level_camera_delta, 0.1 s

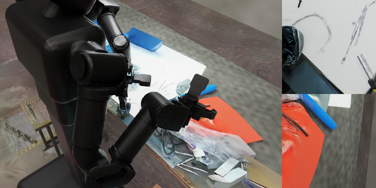R 241 748 692, 47 59 66, 81 1 -58, 94. L -80 884 816, 0 100 0, -7 0 -100, 9. Camera 924, 0 70 71, 100 0 0

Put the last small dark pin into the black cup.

L500500500500500500508
